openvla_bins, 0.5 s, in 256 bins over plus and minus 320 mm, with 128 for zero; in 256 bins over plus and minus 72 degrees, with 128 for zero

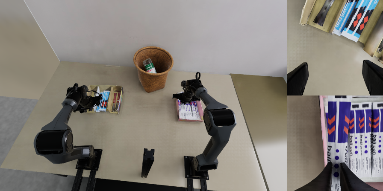R 257 45 963, -1 46 89, 99 12 -5, 9. L -308 70 882, -3 36 93, 88 -44 19, 69. Camera 926, 3 -56 -83

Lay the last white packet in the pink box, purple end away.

130 144 151 128 126 125 0 128 128 128 128 128 128 179
